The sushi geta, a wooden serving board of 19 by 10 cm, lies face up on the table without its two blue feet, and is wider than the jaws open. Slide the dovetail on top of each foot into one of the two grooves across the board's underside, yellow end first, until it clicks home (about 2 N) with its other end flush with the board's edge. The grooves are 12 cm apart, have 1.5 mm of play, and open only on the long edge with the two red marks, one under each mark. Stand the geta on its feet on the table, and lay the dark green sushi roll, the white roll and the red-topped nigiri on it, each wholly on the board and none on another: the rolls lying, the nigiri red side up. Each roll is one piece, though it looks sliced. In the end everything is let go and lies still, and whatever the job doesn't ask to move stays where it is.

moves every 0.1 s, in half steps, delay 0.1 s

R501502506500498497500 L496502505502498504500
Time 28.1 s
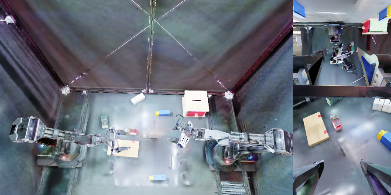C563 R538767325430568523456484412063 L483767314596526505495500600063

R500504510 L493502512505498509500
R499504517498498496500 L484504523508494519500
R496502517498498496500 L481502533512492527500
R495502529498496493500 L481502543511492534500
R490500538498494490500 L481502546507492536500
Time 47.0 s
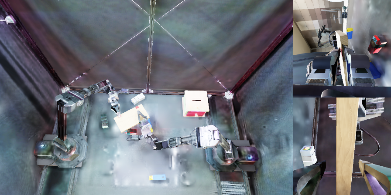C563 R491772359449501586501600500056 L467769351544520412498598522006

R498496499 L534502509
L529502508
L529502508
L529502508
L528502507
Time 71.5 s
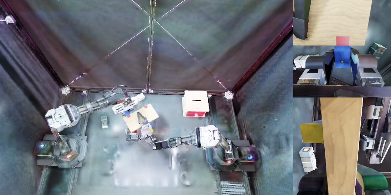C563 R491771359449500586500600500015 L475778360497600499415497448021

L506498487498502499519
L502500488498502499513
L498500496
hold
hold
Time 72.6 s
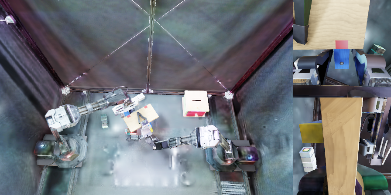C563 R491772359449501586501600500015 L475778358498600496414497449039

L489494517482498488500
L487496516482498488500
L490494512478498485500
L491496511480500487500
L488498511479498488500
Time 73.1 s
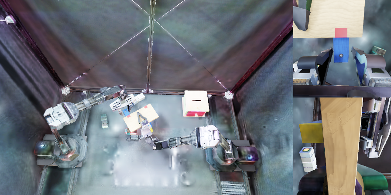C563 R491772359449501586501600500015 L473777361509598482414498449039

L490498512477498487500
L491500511479498488500
L493500515479498488500
L493500515477500487500
L495498516480500487500
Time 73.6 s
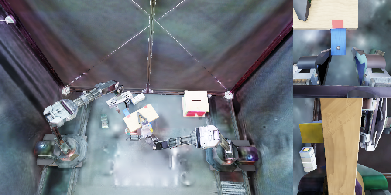C563 R491772359449501586501600500015 L471776362517592466414498450039

L495496519478498485500
L495496516477498484500
L495496516480498487500
L495498519489498491495
L497498520495500496495
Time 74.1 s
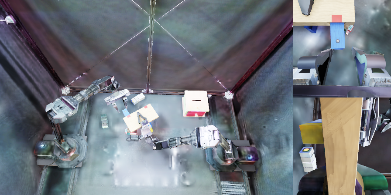C563 R491771359449500586501600500015 L469776365525585454414498449037

L500500516497500497480
L501500508500500497483
L506500502500500497480
L508500496500498497488
L508500493498500499495
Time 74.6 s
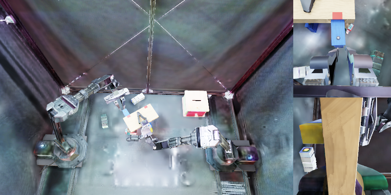C563 R491771359449500586501600500015 L469776366526585453414499449005

L508498491
L510498485
L513498484
L513498480
L517496475
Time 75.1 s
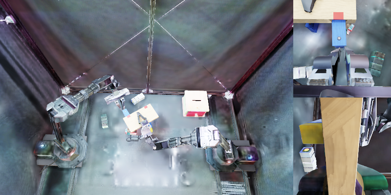C563 R490772358449501586501600500015 L469776365526585454414498449004

L518494474
L521496471
L519496469
L516494477
L513494480
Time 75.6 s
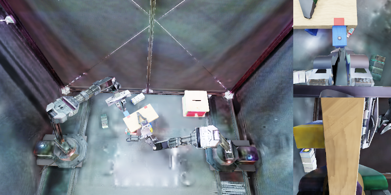C563 R490771358449500586501600500015 L471776362526585453414498450004

L513496480
L511496483
L512496479
L513494477
L513494480
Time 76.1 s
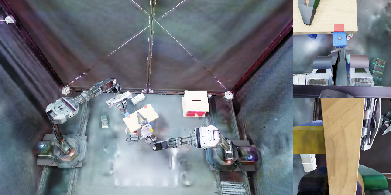C563 R490771358449500586501600500015 L473776359526585453414498449004

L513496480
L513496480
L511496483
L513496480
L513496477
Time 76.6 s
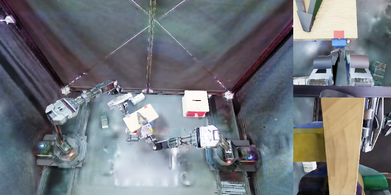C563 R490771358449500586501600500015 L474776357526585454414498449004

L513496477
L516496474
L516498474
L517496473
L517496473
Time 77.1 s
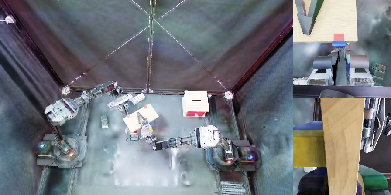C563 R490772358449501586501600500015 L475776355526585454414499449004

L516496474
L514498476
L514498476
L517498473
L500500500500500500500
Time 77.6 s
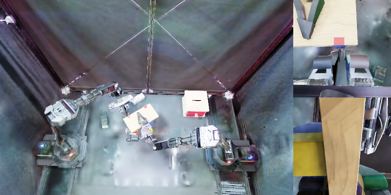C563 R490772358449501586501600500015 L476776354526585454415499448004

hold
hold
hold
hold
R498500496
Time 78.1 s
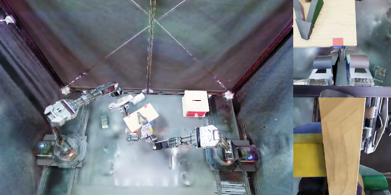C563 R491771359449500586501600500015 L476776354526585455415499448004

R498500496
R502500488500502500490 L498500506
R502500478500506500490 L496500512
R506500454500512500490 L507508521502504501500
R504502431500516500490 L521516532504506501500
R506502423500516500490 L544524525509512502540
R506504423500516500490 L564528513510514503540
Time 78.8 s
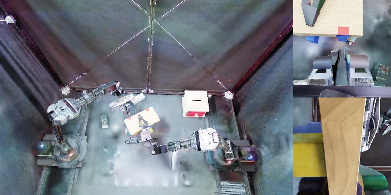C563 R493771350458500591500600500015 L478778358524586455413499451017

R508504435500516500490 L572528499510518503540
R507504447500516500490 L570528492509516505525
R505504455500512500490 L559524496509512505513
R504504463501510498490 L550518499509510502500
R502504468500506497490 L540514498506508502500
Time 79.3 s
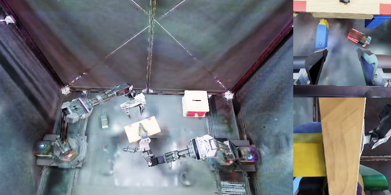C563 R495770340468499595499600501015 L492784356516589458407499462061

R500504472498504499490 L533512501504506501500
R499504476498504499490 L526510503
R496504479 L523506503504502501500
R498504480501502498490 L519506502
R498502480 L519504502504502501500
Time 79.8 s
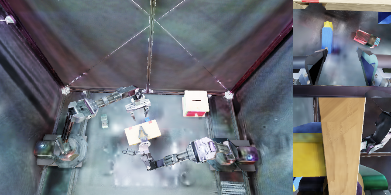C563 R496770337472499596499600501015 L497786355514590459406499466061

R497502482 L519504502504504501500
R496504479501500498490 L519504502
R495504483 L516502503
R496504486 L510500503
R495502491 L505498507
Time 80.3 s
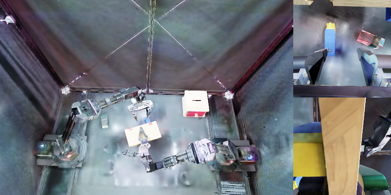C563 R496770335474498596499600501015 L500788354512591460405499468061

R496504492 L503498505
R496504492 L503498505
R496504492 L503498505
R496504492 L502498504
R498502496 L502500501
hold
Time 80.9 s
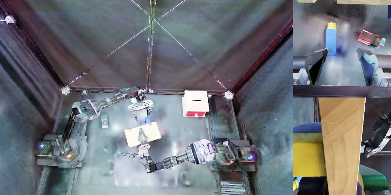C563 R495771334473498596500600502015 L500788355512591461405499467061

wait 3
L508504499
L516510500
L531524497
L542534495
L539544496501500498500
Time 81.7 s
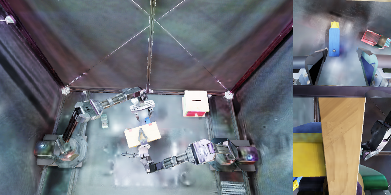C563 R495771334473498596500600502015 L505791355512591461406498467061

L531546497
L517544498
L508542499
L504532498
L498528496
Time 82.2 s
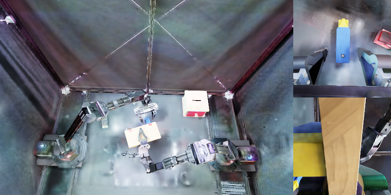C563 R495771334473498596500600501015 L509800355514592462406500466061

L495518493500504500488
L495512493499504502488
L494508495499502502481
L495506493499502502487
L497504495500502500475
